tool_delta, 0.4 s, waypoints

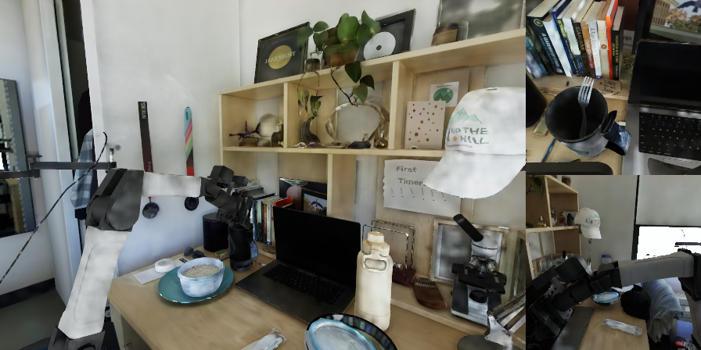R -87 302 881, 43 55 72, 85 1 -52, 74. Camera 517, 0 13 99, 100 1 0

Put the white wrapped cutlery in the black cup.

R392613385488438514499
